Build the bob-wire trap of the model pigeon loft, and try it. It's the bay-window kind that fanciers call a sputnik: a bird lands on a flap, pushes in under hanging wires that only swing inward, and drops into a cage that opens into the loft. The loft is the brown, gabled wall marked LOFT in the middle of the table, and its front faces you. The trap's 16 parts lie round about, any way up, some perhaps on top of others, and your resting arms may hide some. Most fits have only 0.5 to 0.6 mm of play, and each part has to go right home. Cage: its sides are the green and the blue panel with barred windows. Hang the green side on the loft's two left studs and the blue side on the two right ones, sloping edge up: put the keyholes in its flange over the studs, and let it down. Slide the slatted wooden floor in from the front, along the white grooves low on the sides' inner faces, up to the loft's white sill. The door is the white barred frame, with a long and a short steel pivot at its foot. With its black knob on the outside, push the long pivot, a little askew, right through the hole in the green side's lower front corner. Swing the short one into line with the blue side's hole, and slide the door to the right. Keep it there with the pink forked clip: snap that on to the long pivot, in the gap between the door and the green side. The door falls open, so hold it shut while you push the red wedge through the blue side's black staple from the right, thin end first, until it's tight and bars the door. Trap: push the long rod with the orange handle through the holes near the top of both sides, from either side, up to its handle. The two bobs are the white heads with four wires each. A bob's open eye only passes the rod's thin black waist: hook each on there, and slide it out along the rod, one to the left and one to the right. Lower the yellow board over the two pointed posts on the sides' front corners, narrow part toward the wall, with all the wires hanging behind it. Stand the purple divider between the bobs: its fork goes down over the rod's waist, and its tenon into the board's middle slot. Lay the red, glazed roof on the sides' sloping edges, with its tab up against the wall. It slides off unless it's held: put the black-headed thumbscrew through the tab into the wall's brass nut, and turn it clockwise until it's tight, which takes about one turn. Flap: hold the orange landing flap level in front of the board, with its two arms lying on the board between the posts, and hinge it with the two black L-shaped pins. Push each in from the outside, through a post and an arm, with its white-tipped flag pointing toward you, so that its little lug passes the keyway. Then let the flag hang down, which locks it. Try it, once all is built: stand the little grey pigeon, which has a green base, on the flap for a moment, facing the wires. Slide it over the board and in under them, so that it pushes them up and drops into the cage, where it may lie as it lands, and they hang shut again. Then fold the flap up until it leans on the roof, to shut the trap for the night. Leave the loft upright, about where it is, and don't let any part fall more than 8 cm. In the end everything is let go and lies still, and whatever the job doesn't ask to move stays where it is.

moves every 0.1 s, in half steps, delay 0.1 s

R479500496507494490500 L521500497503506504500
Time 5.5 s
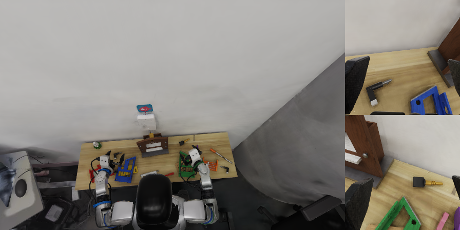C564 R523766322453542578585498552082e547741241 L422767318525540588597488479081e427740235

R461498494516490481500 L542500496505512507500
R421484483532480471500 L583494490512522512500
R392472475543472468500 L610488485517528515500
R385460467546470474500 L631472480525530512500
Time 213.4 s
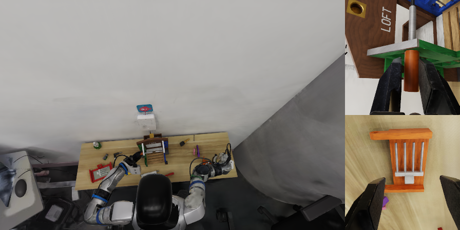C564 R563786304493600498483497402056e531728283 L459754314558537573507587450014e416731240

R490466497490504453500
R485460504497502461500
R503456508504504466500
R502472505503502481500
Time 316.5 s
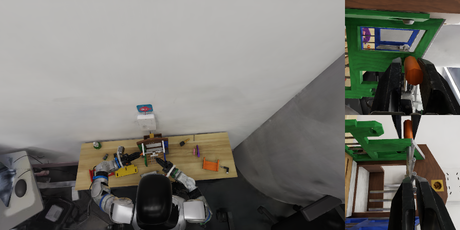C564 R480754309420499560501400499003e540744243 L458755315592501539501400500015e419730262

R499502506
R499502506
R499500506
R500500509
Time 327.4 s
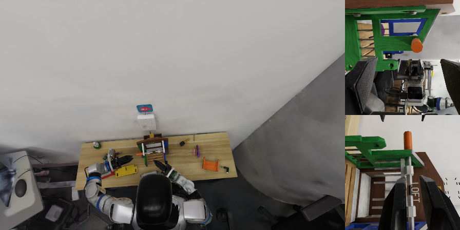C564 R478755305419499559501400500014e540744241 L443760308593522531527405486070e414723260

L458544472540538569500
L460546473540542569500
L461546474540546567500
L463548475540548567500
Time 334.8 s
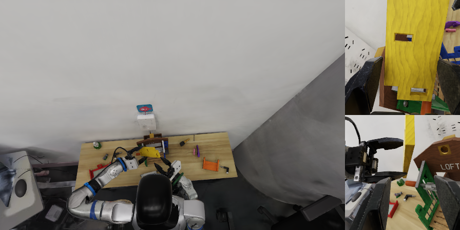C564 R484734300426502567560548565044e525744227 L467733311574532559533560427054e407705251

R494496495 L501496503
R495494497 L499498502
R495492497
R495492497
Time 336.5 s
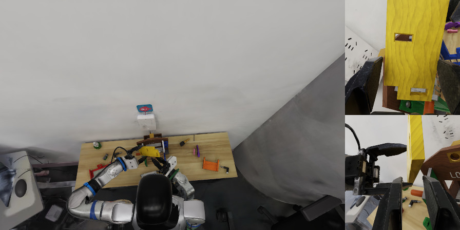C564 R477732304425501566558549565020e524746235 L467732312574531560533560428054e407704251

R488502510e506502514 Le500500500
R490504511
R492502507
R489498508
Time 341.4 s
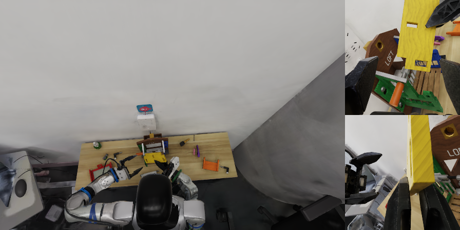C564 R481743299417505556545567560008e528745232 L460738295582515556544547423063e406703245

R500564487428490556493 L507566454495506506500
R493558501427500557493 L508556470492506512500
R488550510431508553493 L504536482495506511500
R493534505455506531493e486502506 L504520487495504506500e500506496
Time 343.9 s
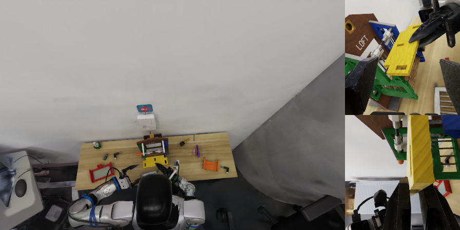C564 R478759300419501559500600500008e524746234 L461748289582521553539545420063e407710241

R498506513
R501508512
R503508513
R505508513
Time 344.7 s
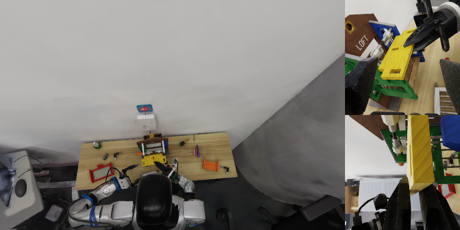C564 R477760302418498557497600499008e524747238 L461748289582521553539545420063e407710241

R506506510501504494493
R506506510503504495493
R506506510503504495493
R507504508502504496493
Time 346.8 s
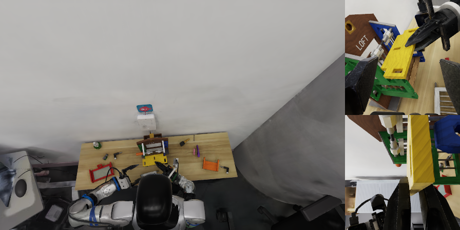C564 R478761302419500558500600500008e524746237 L461748289582521553539545420063e407710241

R500504500
R498504499
R495498497
R491494496
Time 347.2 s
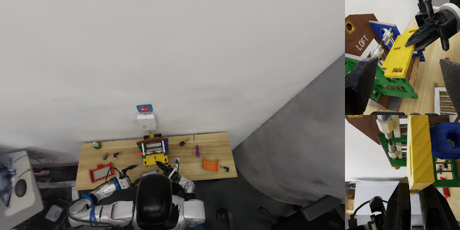C564 R479761303420500559501600500008e524746237 L461748289582521553539545420063e407710241

R495494497
R496492498
R498494499
R497498501
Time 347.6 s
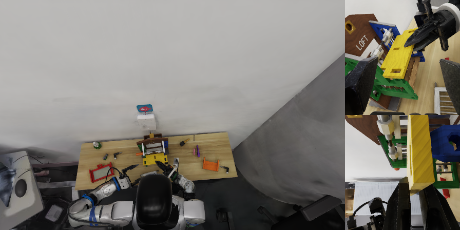C564 R478761304420501559501600500008e524747238 L461748289582521553539545420063e407710241

R496498498
R497498496
R498496495
R498496495
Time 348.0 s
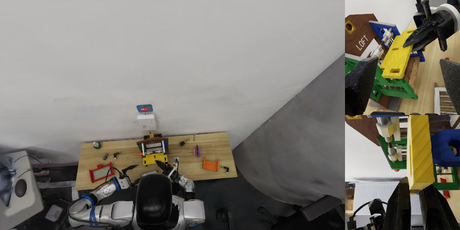C564 R478761304420501559501600500008e524747238 L461748289582521553539545420063e407710241

R496496494
R496496494
R497496496
R497498496
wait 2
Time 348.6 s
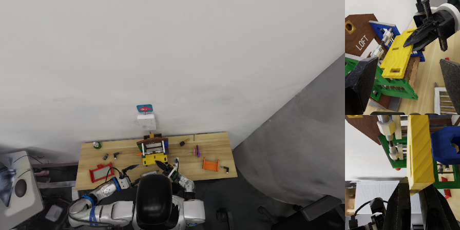C564 R478761303419500559500600500008e524747238 L461748289582521553539545420063e407710241

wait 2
R498500504
R497498510
R497502510
R498506508498502499493
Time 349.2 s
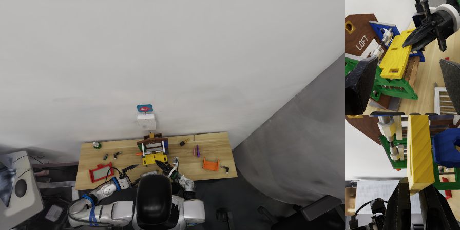C564 R478761304419499558499600500008e524747239 L461748289582521553539545420063e407710241

R500510504
R500512504
R499514502
R499518502
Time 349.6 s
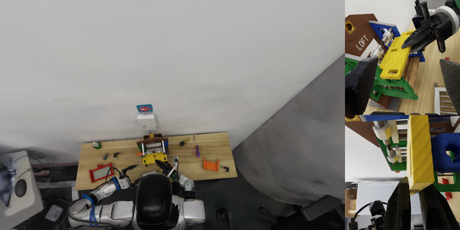C564 R478763305419499559498600499008e524747240 L461748289582521553539545420063e407710241

R499514502
R497508501
R498504499
R498504499
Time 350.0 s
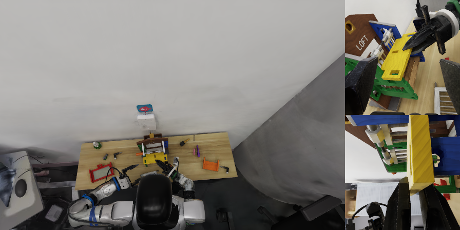C564 R478764305420499560499600499008e524747240 L461748289582521553539545420063e407710241

R498504499
R498504499
hold
hold
hold
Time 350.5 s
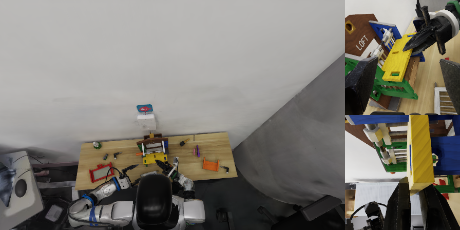C564 R478764305420500559500600499008e524747240 L461748289582521553539545420063e407710241

hold
R500506500
R500512500
R500518500
R500518500
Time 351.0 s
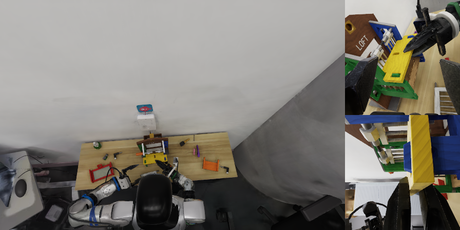C564 R478766305420500559500600500008e524747241 L461748289582521553539545420063e407710241

R500514500
R500514500
R500516500
R500514500
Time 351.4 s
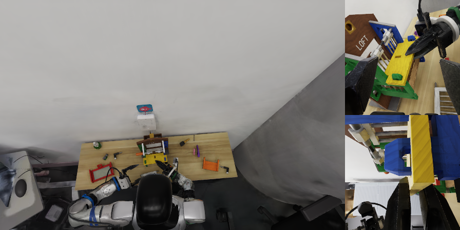C564 R478768305420500559500600500008e525747241 L461748289582521553539545420063e407710241

R500508500
hold
hold
hold
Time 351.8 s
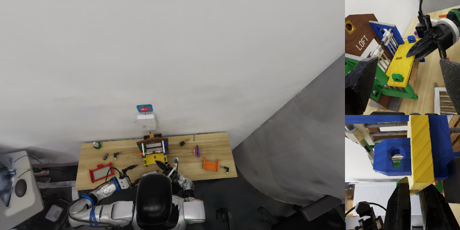C564 R478769305420500559499600500009e525747242 L461748289582521553539545420063e407710241

R500502500500500500514
R500502500500500500512
R500500500500500500509
hold
hold
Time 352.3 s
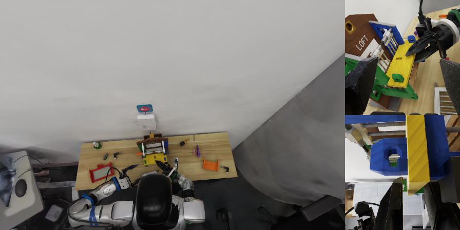C564 R478769305420500559500600500019e525747241 L461748289582521553539545420063e407710241

hold
R513500491
R524500483
R529498478
R521496484
R519494489
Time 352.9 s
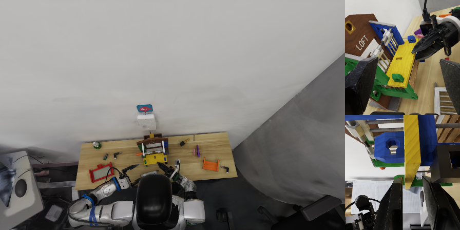C564 R481769302419500558501600500019e527747239 L461748289582521553539545420063e407710241

R518496491
R518498491
R518498491
R518498491
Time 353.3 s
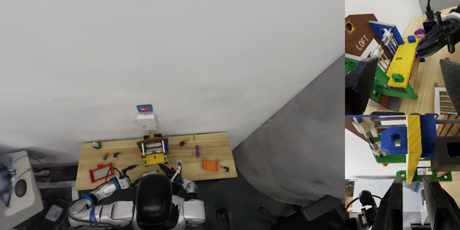C564 R483769300419500558500600500019e528746238 L461748289582521553539545420063e407710241

R521498490
R516498495
R510498498
R506498501
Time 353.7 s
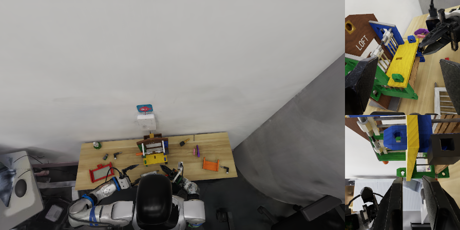C564 R485769299419500558500600500019e530746237 L461748289582521553539545420063e407710241

R506498501
R506500501
R504500500
R504500500
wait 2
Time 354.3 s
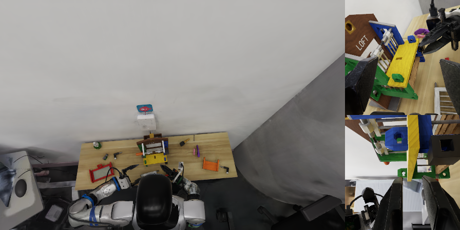C564 R485769299419499559499600500019e530746237 L461748289582521553539545420063e407710241

hold
hold
R520512487499498484531
R540524478499496470531
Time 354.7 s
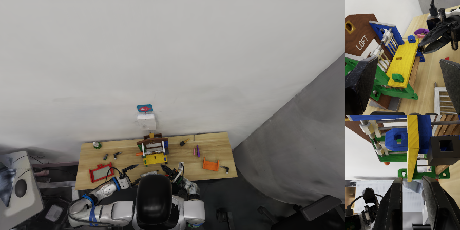C564 R487770298419503559504600499039e532745235 L461748289582521553539545420063e407710241

R572536477503490444518
R588542485510486427500
R602540511514486413500
R608534534517490408500
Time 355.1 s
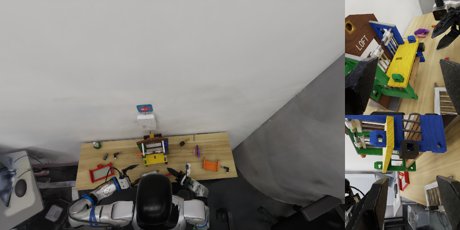C564 R501776295421530554538592504049e540743234 L461748289582521553539545420063e407710241

R618524559520496405500
R626516574523502404500
R633508582521508403500
R642504586519512402500
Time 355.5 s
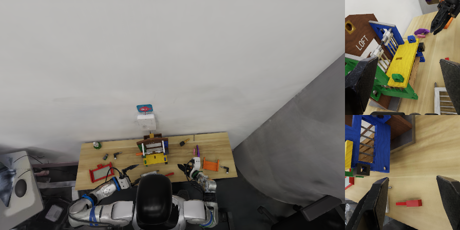C564 R523780308451565558585551514049e548740240 L461748289582521553539545420063e407710241

R638502573514514409500
R633506560511514414500
R603508536504510433500
R583506526504508446500
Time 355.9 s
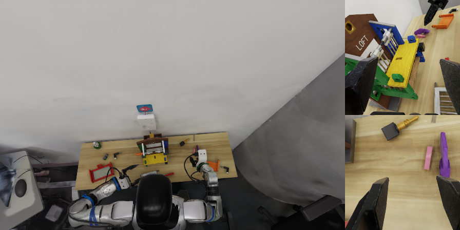C564 R540782315482576563598513512049e551738245 L461748289582521553539545420063e407710241

R553500515503506468500
R534496512504504482500
R522490513504502491500
R521488512506502492500
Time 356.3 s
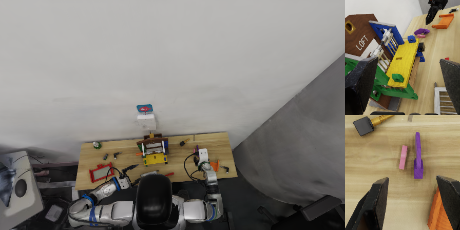C564 R544783316491578562599503511049e552738246 L461748289582521553539545420063e407710241

R519488512506502492500
R518488513506502492500
R513490509503502495500
R510492507
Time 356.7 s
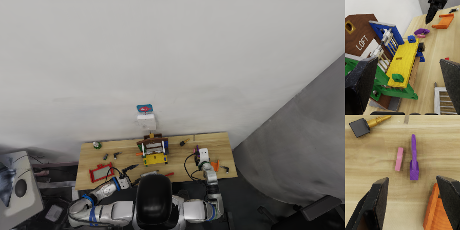C564 R546782317493577563599501511049e552737246 L461748289582521553539545420063e407710241

R507494504
R504498502
hold
hold
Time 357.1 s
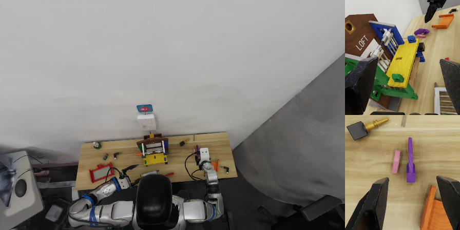C564 R546782317493577564599500510049e552737248 L461748289582521553539545420063e407710241

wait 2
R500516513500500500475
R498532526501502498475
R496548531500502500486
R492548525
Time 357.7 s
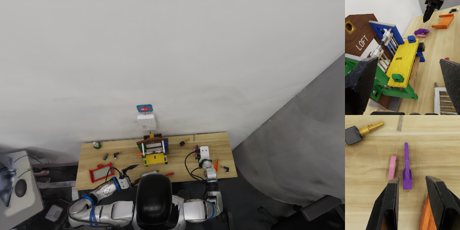C564 R547786322495576565600499508025e551738251 L461748289582521553539545420063e407710241

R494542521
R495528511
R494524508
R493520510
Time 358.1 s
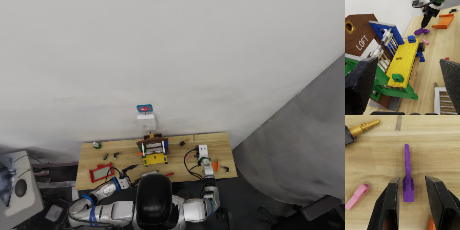C564 R547790324496577564600499508025e549739254 L461748289582521553539545420063e407710241

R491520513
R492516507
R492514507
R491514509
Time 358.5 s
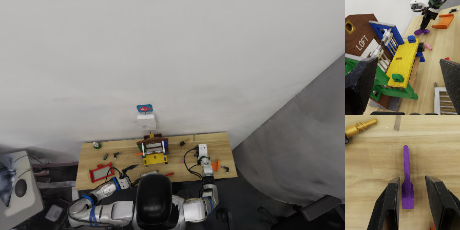C564 R547793326496577564600499508025e548739257 L461748289582521553539545420063e407710241

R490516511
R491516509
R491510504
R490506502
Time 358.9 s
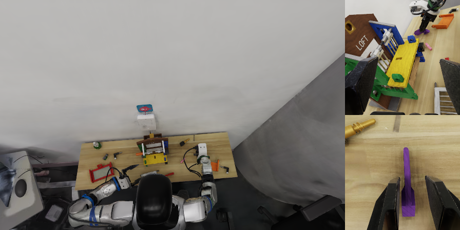C564 R547795328496577564600499508025e547739259 L461748289582521553539545420063e407710241

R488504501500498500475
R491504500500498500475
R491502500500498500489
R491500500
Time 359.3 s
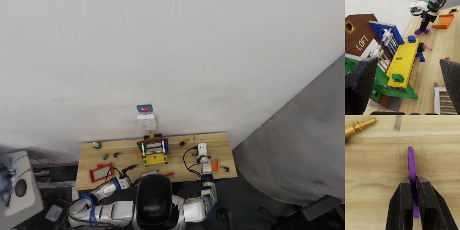C564 R546795328496577564600499508006e546739259 L461748289582521553539545420063e407710241

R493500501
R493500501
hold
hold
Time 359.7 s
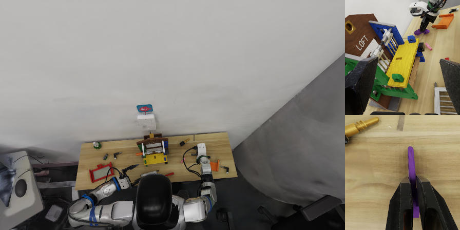C564 R545795328495577564600499509006e547739259 L461748289583520552539546420063e408714242

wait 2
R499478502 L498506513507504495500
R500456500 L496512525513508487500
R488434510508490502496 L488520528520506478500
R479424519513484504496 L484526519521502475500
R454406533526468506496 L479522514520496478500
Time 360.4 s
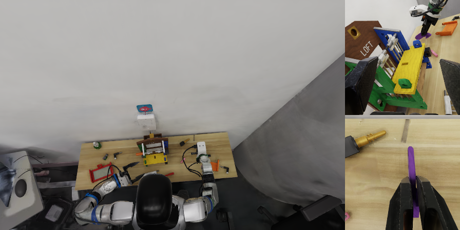C564 R544786330493574567599497514006e549738258 L461750294586505551543550424063e411722243

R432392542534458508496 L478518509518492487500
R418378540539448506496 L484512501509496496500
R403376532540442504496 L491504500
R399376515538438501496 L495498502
